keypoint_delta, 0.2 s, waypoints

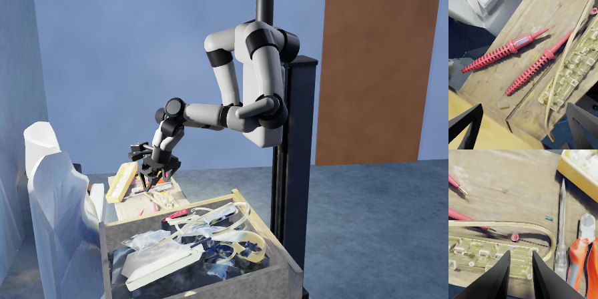R -258 753 1727, -23 96 -16, -53 1 85, 23. L -214 664 1508, -22 96 14, 55 0 84, 89. Base. Camera 831, 0 34 94, 100 0 0

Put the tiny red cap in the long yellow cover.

R496505495502502502498500511 L500500500 B500500500
